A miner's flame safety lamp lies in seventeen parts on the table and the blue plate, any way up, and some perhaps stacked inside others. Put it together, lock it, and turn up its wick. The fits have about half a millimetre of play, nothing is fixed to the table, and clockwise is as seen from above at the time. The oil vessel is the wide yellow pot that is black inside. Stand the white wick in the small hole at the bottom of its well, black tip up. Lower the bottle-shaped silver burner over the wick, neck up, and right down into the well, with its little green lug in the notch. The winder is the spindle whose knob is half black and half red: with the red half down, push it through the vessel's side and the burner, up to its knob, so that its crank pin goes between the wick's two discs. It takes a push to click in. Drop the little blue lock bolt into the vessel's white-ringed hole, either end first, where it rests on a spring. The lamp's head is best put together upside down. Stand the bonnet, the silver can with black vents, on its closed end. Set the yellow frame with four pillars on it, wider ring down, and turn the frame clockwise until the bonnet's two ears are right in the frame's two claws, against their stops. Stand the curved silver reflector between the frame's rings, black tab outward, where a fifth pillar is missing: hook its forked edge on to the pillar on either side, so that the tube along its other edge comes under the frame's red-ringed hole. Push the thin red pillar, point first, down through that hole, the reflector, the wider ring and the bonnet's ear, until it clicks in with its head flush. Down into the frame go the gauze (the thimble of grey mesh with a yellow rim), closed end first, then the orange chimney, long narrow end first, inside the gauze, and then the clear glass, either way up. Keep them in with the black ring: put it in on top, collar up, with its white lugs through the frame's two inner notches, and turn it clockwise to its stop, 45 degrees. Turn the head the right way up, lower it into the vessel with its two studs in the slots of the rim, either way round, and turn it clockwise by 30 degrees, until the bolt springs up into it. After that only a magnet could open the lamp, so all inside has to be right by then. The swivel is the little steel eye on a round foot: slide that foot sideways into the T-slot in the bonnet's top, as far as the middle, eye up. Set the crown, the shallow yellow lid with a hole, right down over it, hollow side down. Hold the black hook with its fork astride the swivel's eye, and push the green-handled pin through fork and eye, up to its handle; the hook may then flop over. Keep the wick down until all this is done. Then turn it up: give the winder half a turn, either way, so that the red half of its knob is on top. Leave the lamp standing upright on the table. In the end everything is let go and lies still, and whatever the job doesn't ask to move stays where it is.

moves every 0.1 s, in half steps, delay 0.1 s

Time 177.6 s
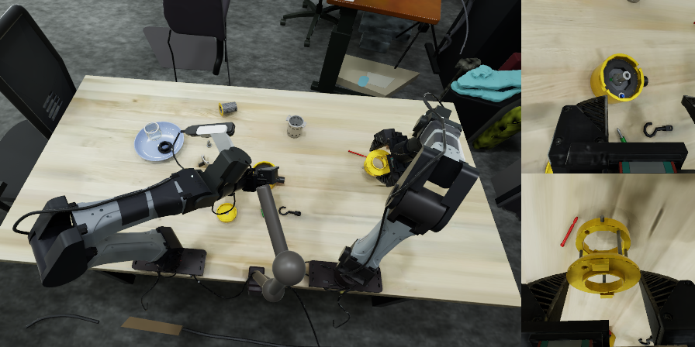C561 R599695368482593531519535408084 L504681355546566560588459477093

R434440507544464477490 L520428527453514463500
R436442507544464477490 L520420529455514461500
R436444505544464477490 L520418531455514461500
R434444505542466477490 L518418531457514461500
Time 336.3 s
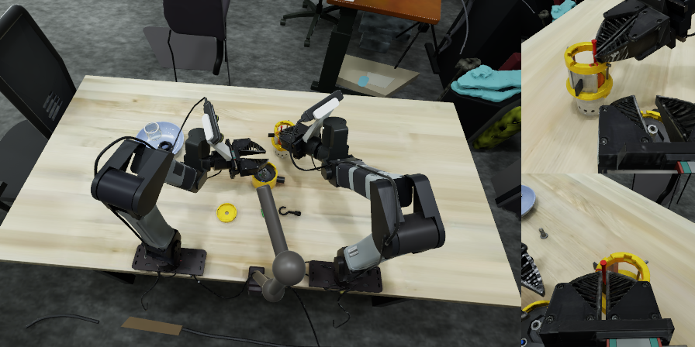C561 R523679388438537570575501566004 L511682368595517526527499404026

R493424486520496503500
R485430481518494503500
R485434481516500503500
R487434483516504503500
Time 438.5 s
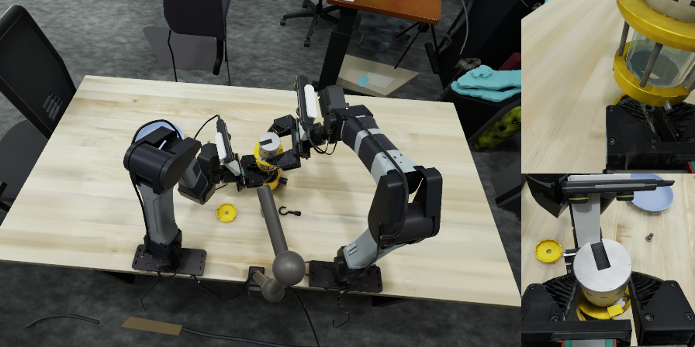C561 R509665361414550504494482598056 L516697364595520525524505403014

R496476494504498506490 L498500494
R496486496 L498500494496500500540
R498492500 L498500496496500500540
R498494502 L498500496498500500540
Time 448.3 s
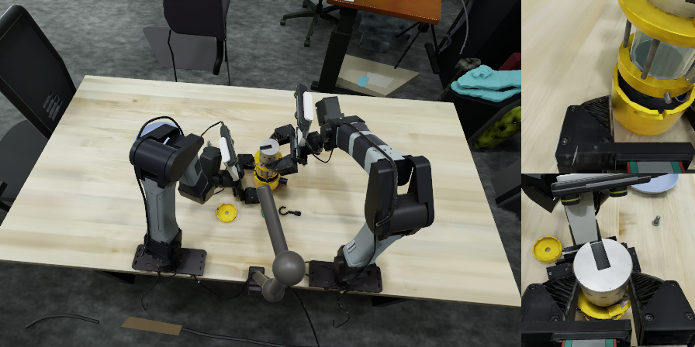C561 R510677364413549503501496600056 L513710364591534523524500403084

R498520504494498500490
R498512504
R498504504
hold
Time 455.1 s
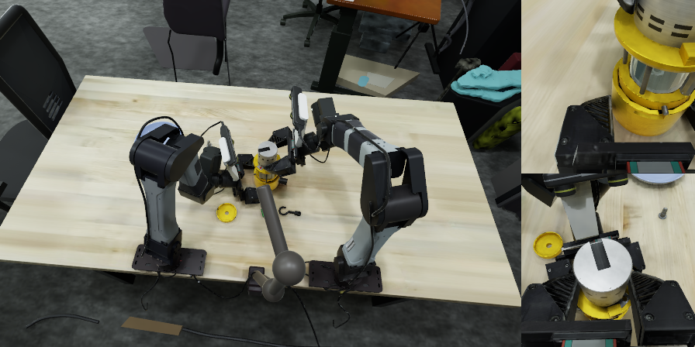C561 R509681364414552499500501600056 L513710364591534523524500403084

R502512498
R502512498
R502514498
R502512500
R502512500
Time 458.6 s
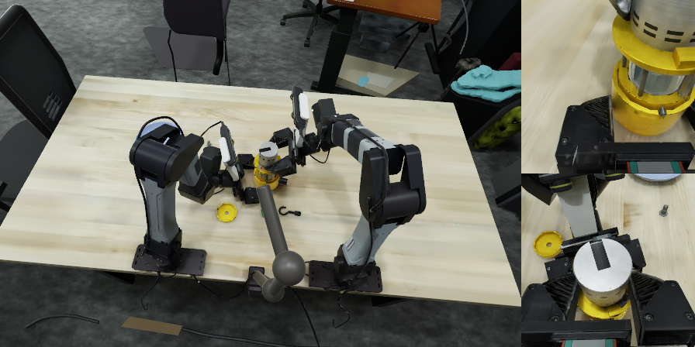C561 R509683365414551498500504600056 L513710364591534523524500403084

R512490505504504498490
R513490507504504498490
R513490507504504498490
R513488507504504498490
R513490507504504498490
R513490507504504498490
R513490507504504498490
R513490507504504500490
R511490507504504500490
R510490505504504500490
R511490507504504500490
R511490507504504498490
R506492500
R502494494502502498490
R499496490
R495500488502500498490
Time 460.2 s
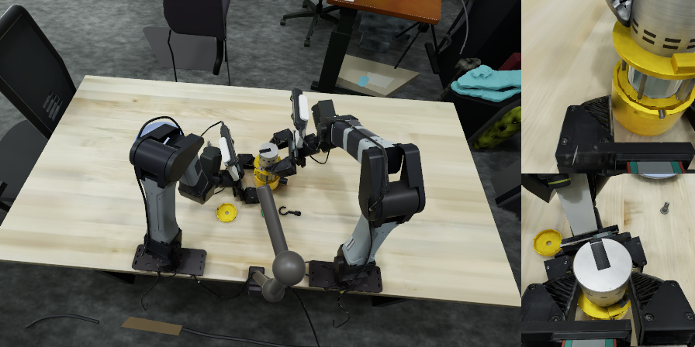C561 R510684365414551498500504600056 L513710364591534523524500403084

R493504484
R493502486
R493504488
R493508490
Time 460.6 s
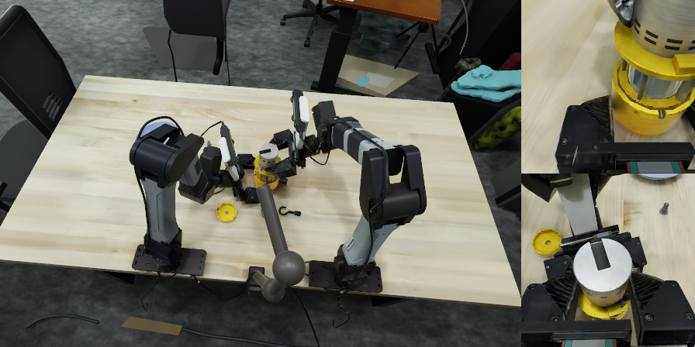C561 R510684364414551499500502600056 L513710364591534523525500403084

R493508492500500496490
R492506497504500496490
R494506496
R494506494
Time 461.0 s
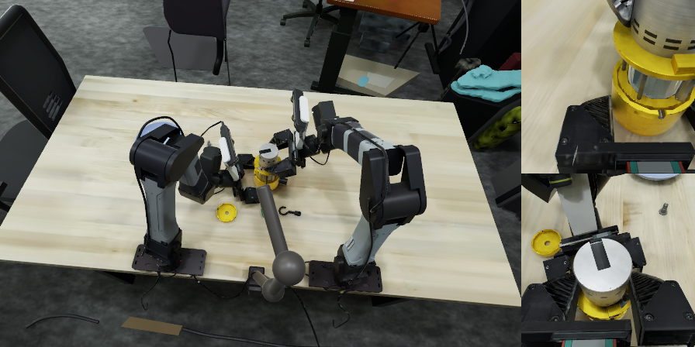C561 R510684365414551500501502600056 L513710364591534523525500403084

R494508494
R494508494
R494508494
R494508494
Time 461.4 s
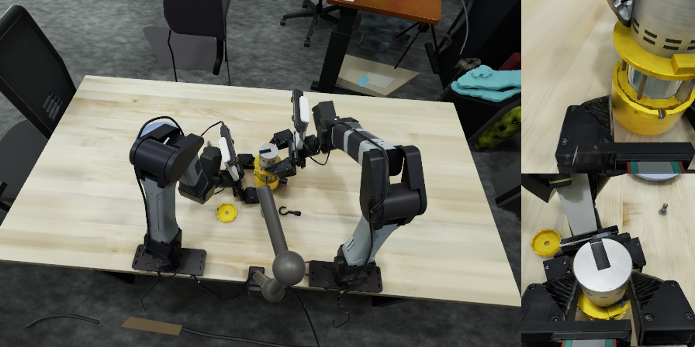C561 R510684365414550500501502600056 L513710364591534523525500403084

R496506496
R498506498
R498506498
R498506498
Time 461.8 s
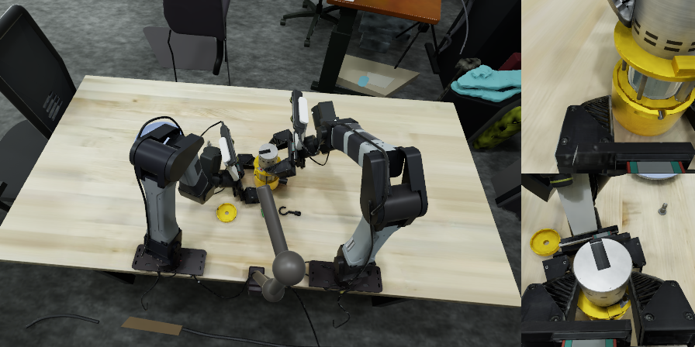C561 R509684364414551501501500600056 L513710364591534523525500403084

R500506498
R500506498
R500506498
R500506500
R500506500
R500506500
R500504500
R500504500498510500490
R500504502498520500490
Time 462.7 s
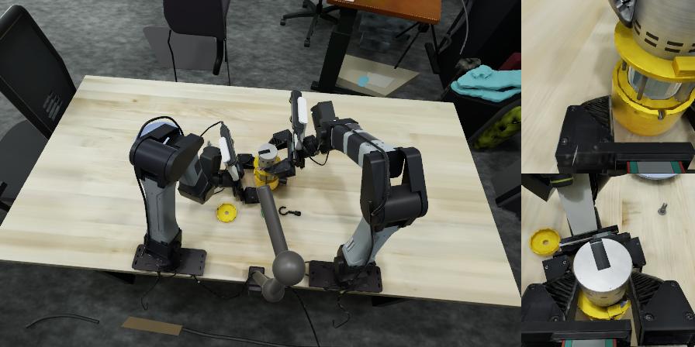C561 R509684364414552501502500600056 L513710364591534523525500403084

R500504500496526500490
R500502502494530498490
R500504502492532499490
R500504502492532499490
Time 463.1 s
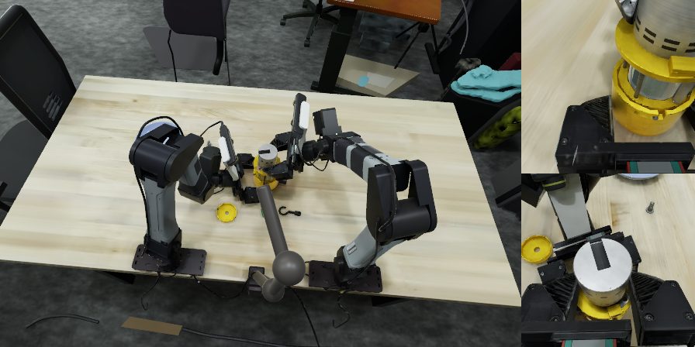C561 R509684365415550513514498599056 L513710364591534524525500403084

R500504502490532499490
R502504502490534499490
R502504502492534499490
R502504502490534499490
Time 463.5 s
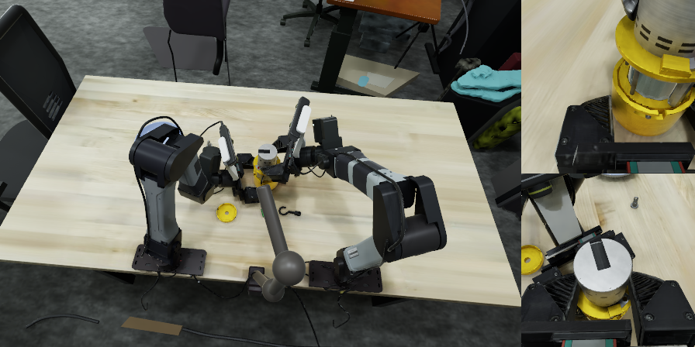C561 R509684365418550527530498595056 L512710364591534524525500403084

R502504502490534501490
R502504502492534501490
R502504502492534501490
R504504502492534501490
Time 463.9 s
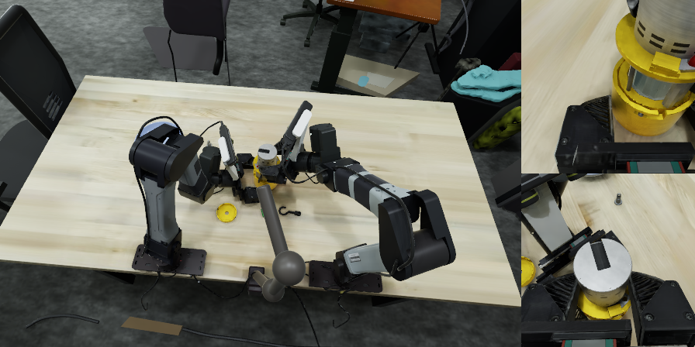C561 R509684365424551540545498589056 L512710364591534524525500403084

R504506500492524501490
R502506500492514501490
R502506502492510503490
R504506502492510503490
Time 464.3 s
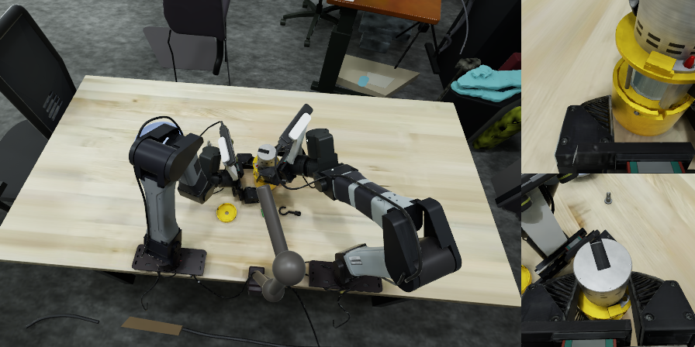C561 R509684365428551547553497585056 L512710364591534523524501403084

R504506502490510503490
R504506502490510503490
R502506502490510503490
R502506502490510503490
R503504512490508503490
R503504518490508503490
R503502520490508505490
R504502522490500503490
R505502520490492503490
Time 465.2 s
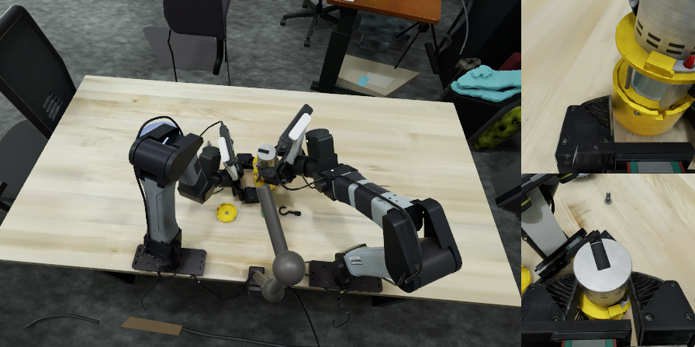C561 R509684365428551547552497585056 L512710364591533523524501403084

R503500512492486503490
R502500502496482502490
R500498496500480500490
R500500494500484500490
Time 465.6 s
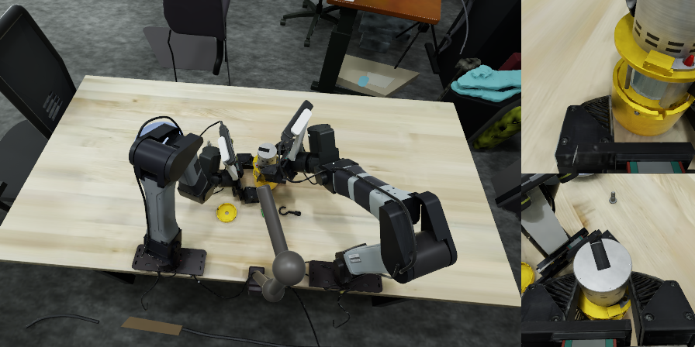C561 R509684366425552541548500588056 L512710364591534523525500403084

R502502496500488500490
R502502498498492500490
R502502498496494500490
R502502498496494500490
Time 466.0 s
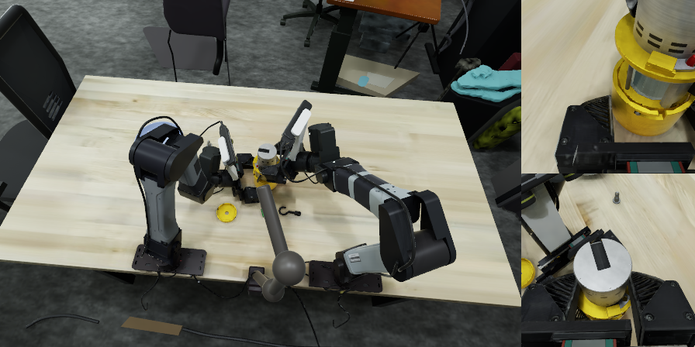C561 R509684365424552539545499589056 L512710364591534523525500403084

R502502500496494500490
R502502500496488500490
R502502498498484500490
R500502496500482500490
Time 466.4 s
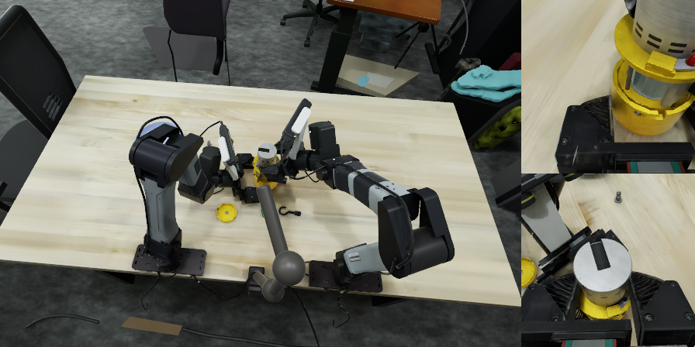C561 R509684366423553537544501590056 L512710364591534524526499403084

R500502494502480500490
R499500492504482500490
R497500492506484500490
R497500490506486500490 L498500496504504502490
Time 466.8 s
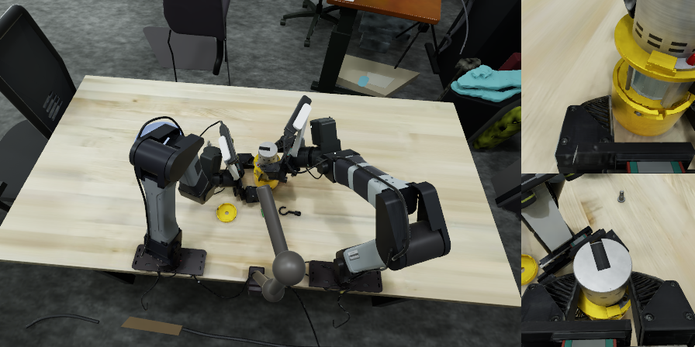C561 R510684367422553533541502591056 L513710365591534525527498404084

R497500490506486500490 L498500496504506502490
R495502490506488500490 L498500496504506500490
R495502490506488502490 L498500496504506500490
R495502488506488500490 L498500494504506500490
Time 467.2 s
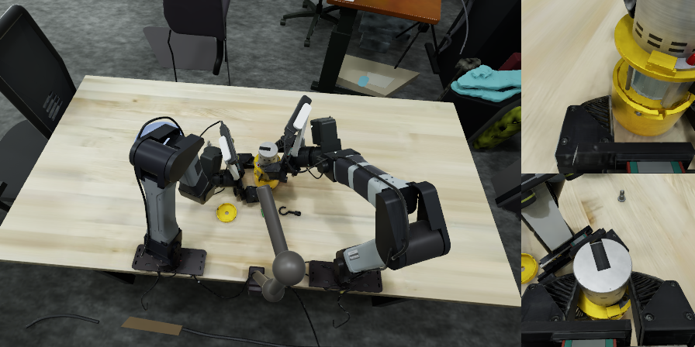C561 R510684367422553533540502592056 L513710365590534525528498404084

R495502488506488500490 L498500494504506500490
R495502490504488500490 L498500494502506500490
R495502490504490500490 L499500492502508500490
R493500490506490502490 L499500492502508500490
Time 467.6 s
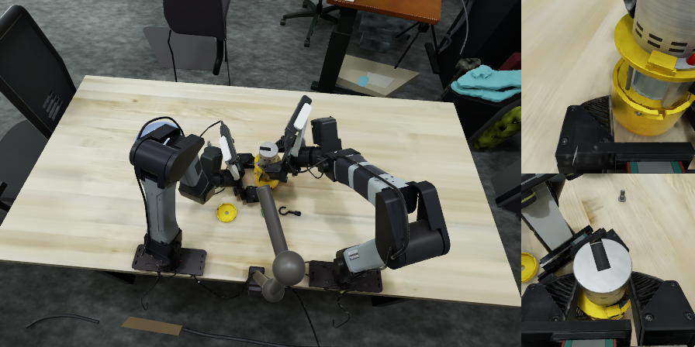C561 R510684367422553532539502592056 L513710365590534526528499404084

R495502490504490500490 L499500492502508500490
R495502488504490500490 L499500492502508500490
R493502482506490500490 L499500492502508500490
R492504477506492500490 L499500492502508500490
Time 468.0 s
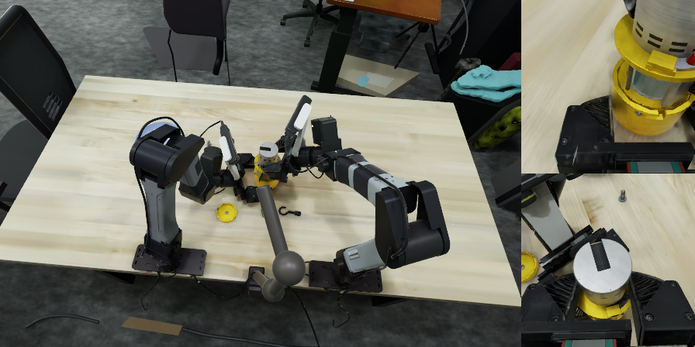C561 R510684367422553532539502592056 L513710365590534526528499404084

R492506471506492498490 L499500492502508500490
R492506473504502498490 L499500492502508500490
R494504474504512500490 L499500492502508498490
R495504482502520500490 L499498492500506498490
R495506492496526500490 L499500492498506498490
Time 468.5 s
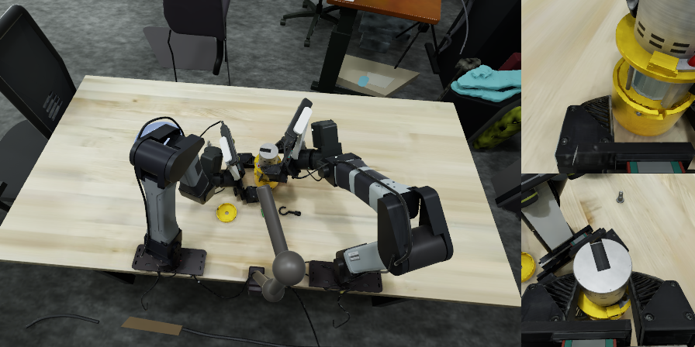C561 R510684366423552536541497591056 L513710365590534526527501404084

R496506500492526501490 L498500494
R498504504490524503490
R500502506492522503490
R500502506492518503490
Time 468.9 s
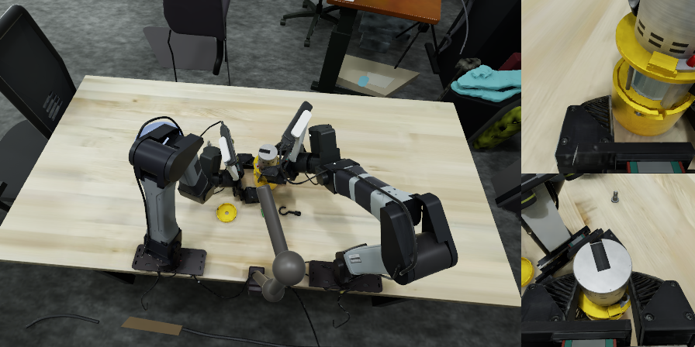C561 R510684365425552541546497589056 L513710364591534524525500403084

R500502504494516502490
R500502504494514504490
R500502502494514502490
R500502502494514502490 L502500500500502500514
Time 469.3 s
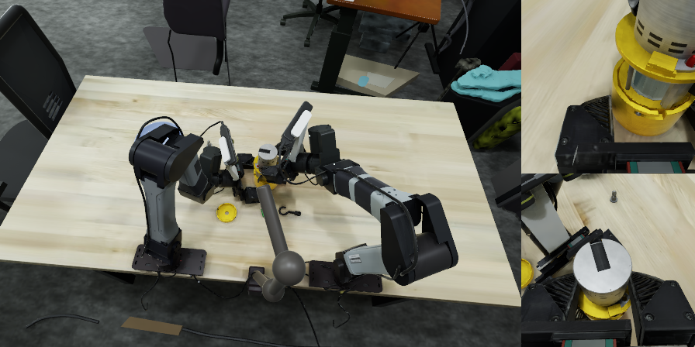C561 R510684365425552542547498588056 L513710364591534524525500403084

R498502502494514502490 L502500500500502500510
R498500502494514502490 L502498500500500500508
R500502502494514502490 L502494506
R500502502494512502490 L501496508
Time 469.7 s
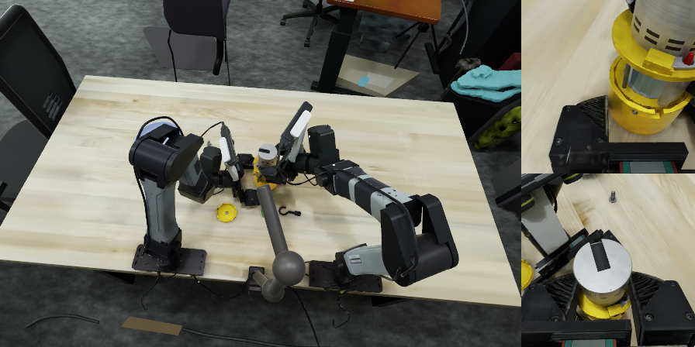C561 R509684365426552542549498587056 L513711363591535522524498403093

R500502502494510502490 L499496508
R500502502494508502490 L501496508
R500502502496506502490 L501496508
R502500502496506502490 L499496508
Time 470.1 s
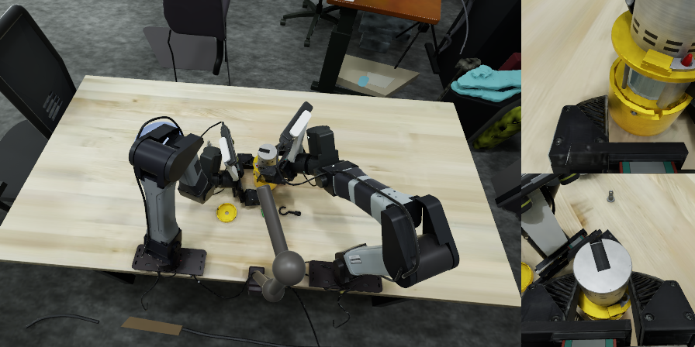C561 R509684365427552544551499586056 L513710363591535522524499403093

L498498506
L500498506
L500498504
hold
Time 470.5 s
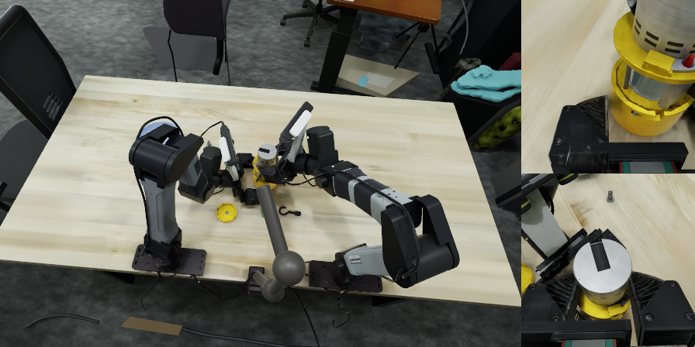C561 R509684365427552544552500586056 L513710364591535523525499403093

hold
hold
L499490488502504498500
L498484478502506496500
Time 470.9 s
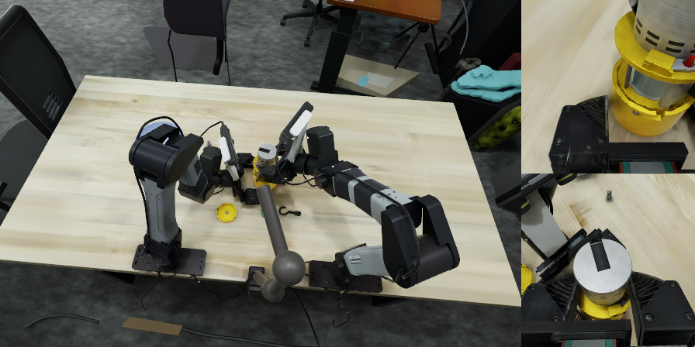C561 R509684366427552545552500585056 L513710364591535523525499403093

L486476473502506496500
L476470468500506498500
L463470467
L457470467
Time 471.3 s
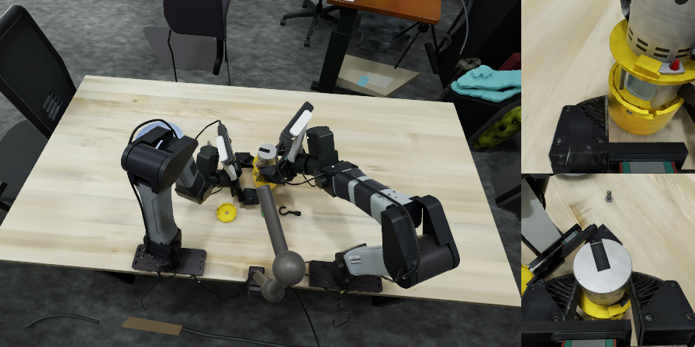C561 R509684366427552545553501585056 L511707363591534523525499403093

L445468464502506498500
L433466461502506498500
L443468462504508498500
L445472482506496500500
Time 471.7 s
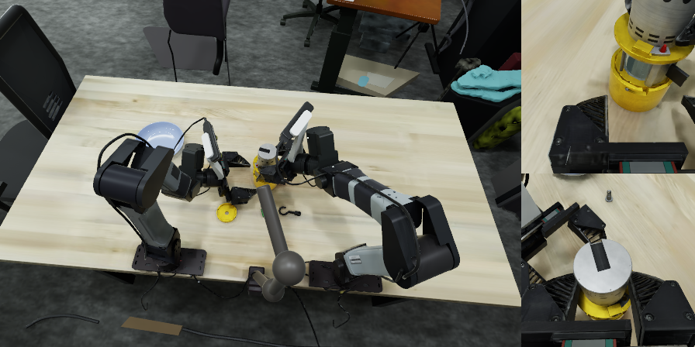C561 R509684366428552545553501585056 L500702361590536525528496404093

L440480500504482502500
L452492502500482502500
L455498511496476504500
L452506524492466505500
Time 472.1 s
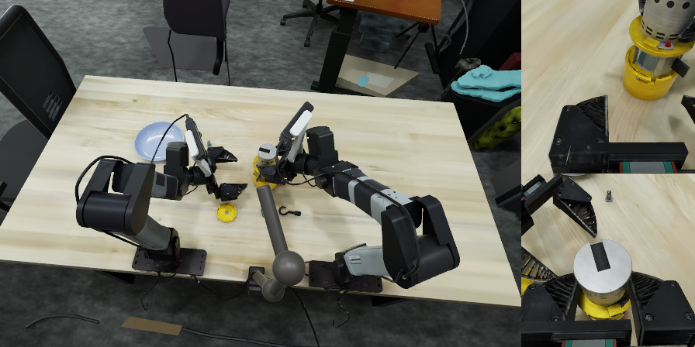C561 R509684366428552545553501585056 L492697363587535535537500407093

L440506535490456505493
L437508541486450505493
L437498549488450505486
L440488557492450503486
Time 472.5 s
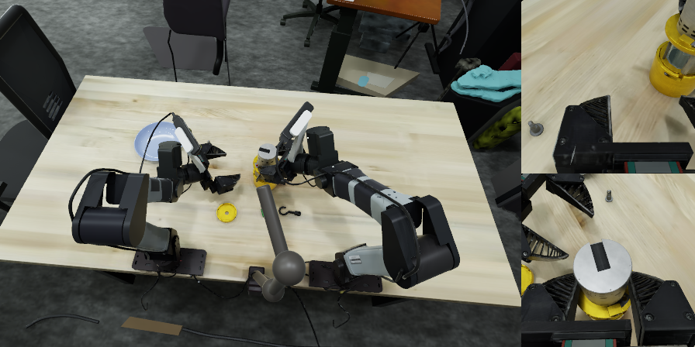C561 R509684366428552545553501585056 L484695370577538551555500417084

L450490550494458502486
L452490550494458502486
L452484554494456502486
L444480560496450504486
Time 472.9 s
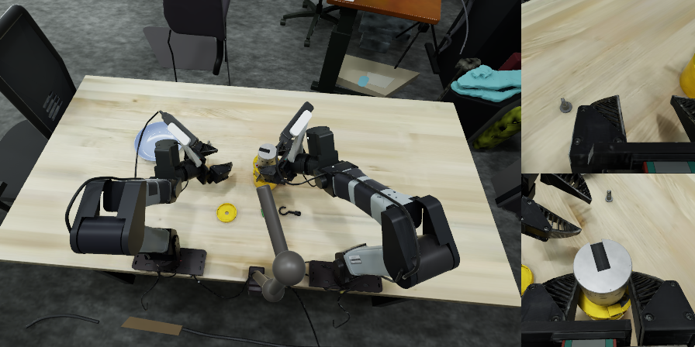C561 R509684366428552545553501585056 L477695377564541565572499430062

L436482563494446504486
L442496550490452505486
L449504542490460503486
L456510535490466503486
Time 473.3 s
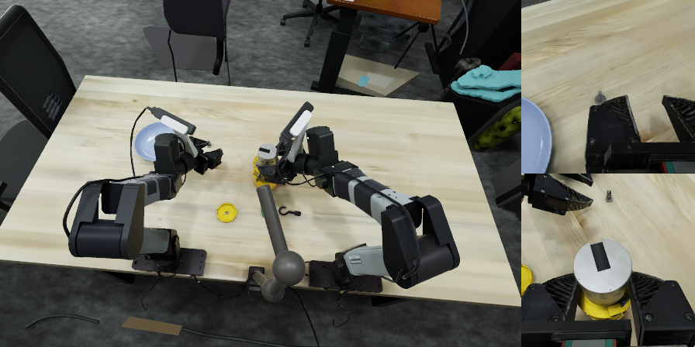C561 R509684366428552545553501585056 L468693385545544577587499450041

L462516531488468503486
L473516520490478503491
L479516520494482502500
L483518519496488502500
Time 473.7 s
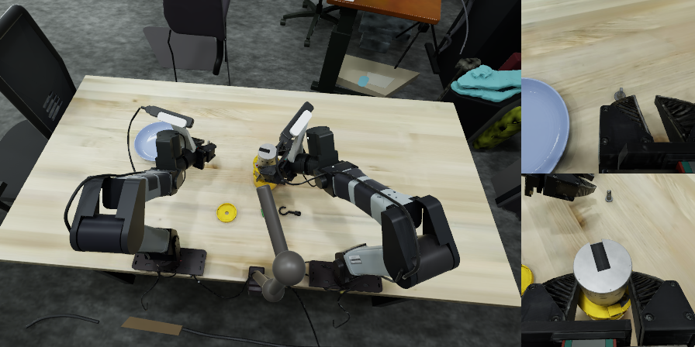C561 R509684366428552545553501585056 L463694389534548581593498463025

L488518521496490502500
L490512521498490502500
L489506519500492502500
L491506519500492502500
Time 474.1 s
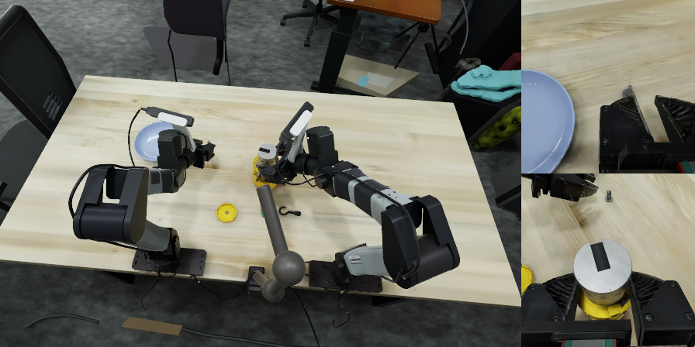C561 R509684366428552545553501585056 L461697392529550582594498467024

L491508517500494502500
L493508517500494502500
L495506512
L497502508
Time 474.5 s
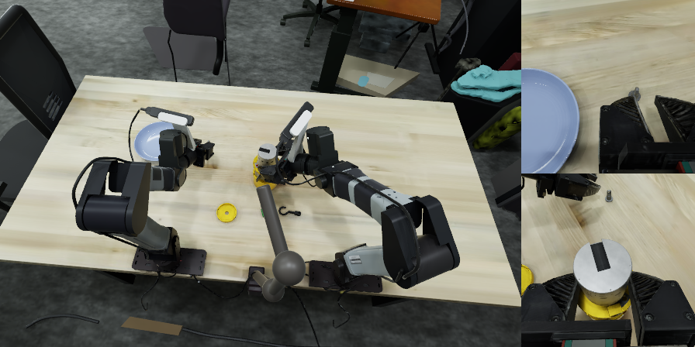C561 R509684366428552545553501585056 L459699393527550582595498470024

L500498506
L500498506
L500498506
L502498506
L502498506
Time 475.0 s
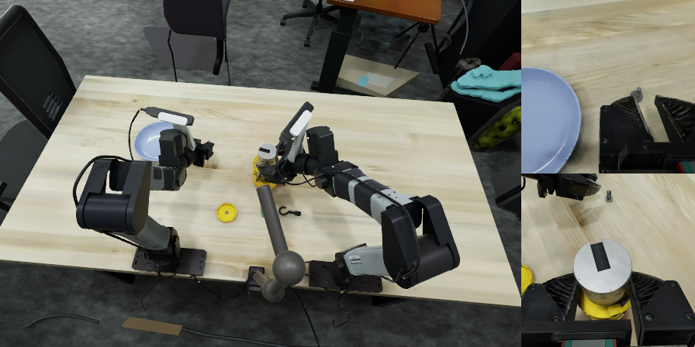C561 R509684366428552545553501585056 L459699394526550583596499471024

hold
hold
hold
hold
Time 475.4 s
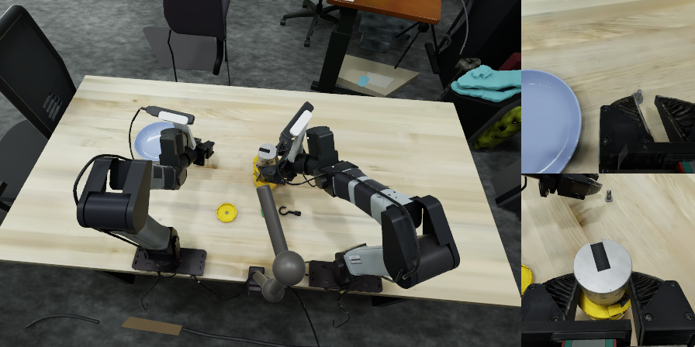C561 R509684366428552545553501585056 L459699394526550583596499471024

L503518508
L505532516
L505540512
L505538508
L505528510
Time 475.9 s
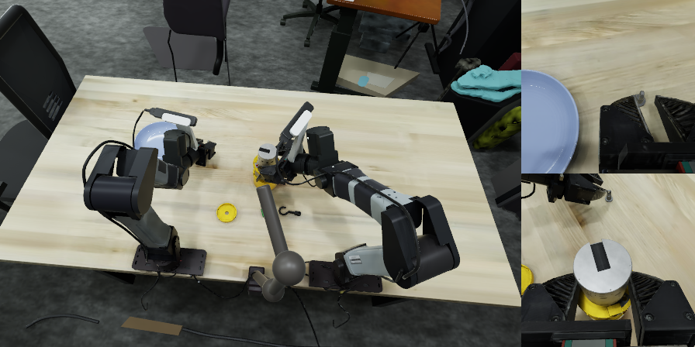C561 R509684366428552545553501585056 L460703397526549583596499471024

L505524510
L502522506
L500516506
L500516506
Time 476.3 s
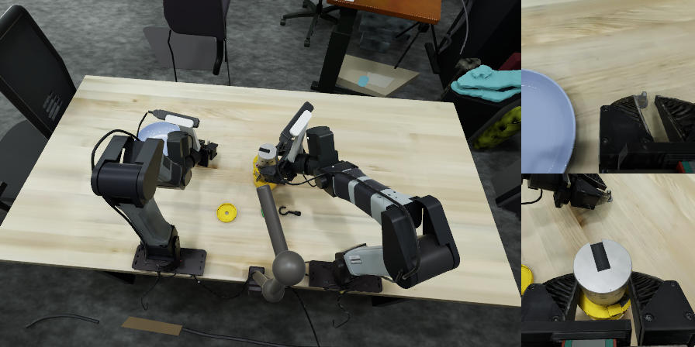C561 R509684366428552545553501585056 L461707399526550583596499471024

L502516506
L502518506
L500514504
L500510500
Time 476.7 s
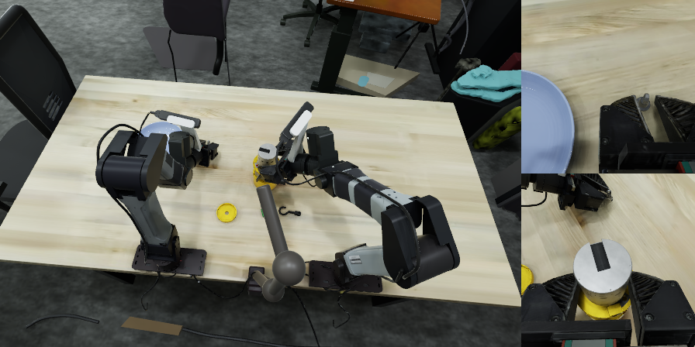C561 R509684366428552545553501585056 L461709400526550583596499471024

L500506498
L500504498
L500504498
L500504498
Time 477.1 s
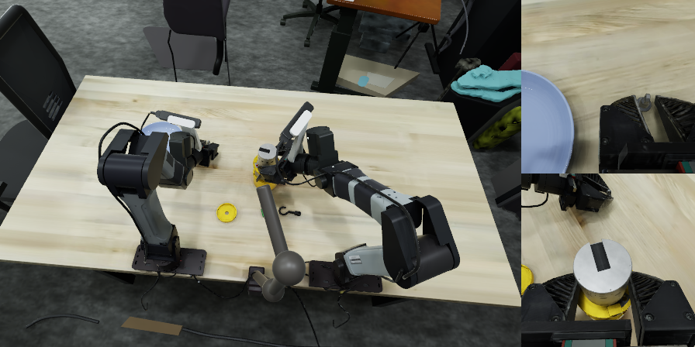C561 R509684366428552545553501585056 L461709400526550583596499471024

L500504498
L500504498
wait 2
L500502498500500502495
L500502498500500502495
L500502498500500500490
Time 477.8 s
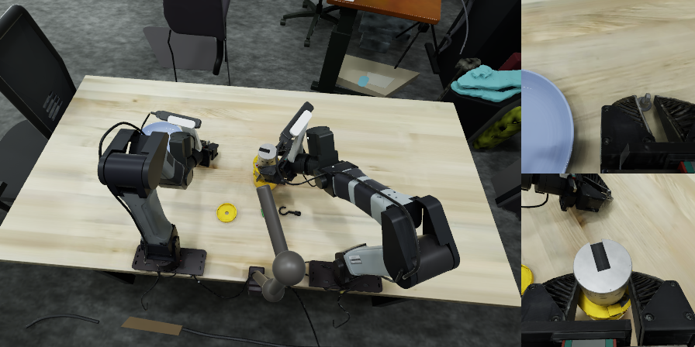C561 R509684366428552545553501585056 L461710400525550583596499471021

L498502498498500500490
L498502496498500500492
L498502498498500500494
L498502498500500500495
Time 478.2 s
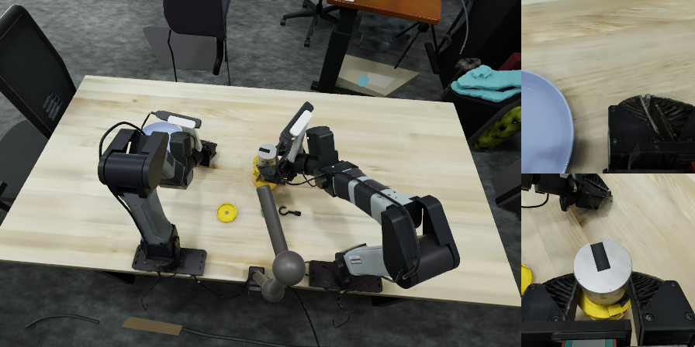C561 R509684366428552545553501585056 L461709400525549583596499471010

L500502498500500500495
L498502498498500500495
L500502498498500500505
L500500498500500500514
L500502498500500500510
